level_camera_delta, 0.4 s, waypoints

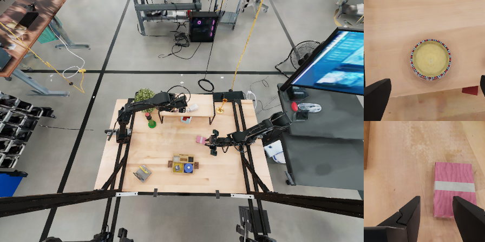R 177 983 274, -71 69 16, 19 -3 98, 28. L -62 788 464, 8 87 49, 99 -1 -15, 79. Camera 1037, 0 91 42, 100 0 0

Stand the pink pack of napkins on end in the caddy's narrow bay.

R524510519498510508501 L500500500500500500501
